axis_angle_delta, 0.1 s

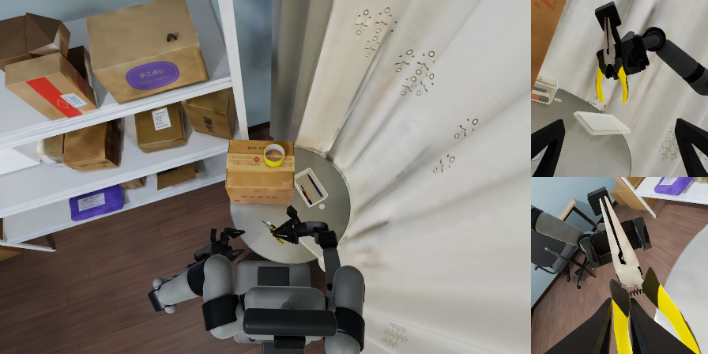R 257 8 183, -10 95 -29, 72 -13 -68, 14. L 230 149 138, 20 -93 31, -90 -5 42, 89. Camera 75 49 1333, 35 0 -94, 1 -100 0

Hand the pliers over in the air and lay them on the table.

right position: -0.5 5.2 2.5; rotation: 0.87 0.41 -0.26 13.3; gripper: 0.0
left position: -0.3 -2.7 -0.1; rotation: -0.93 0.26 0.24 6.5
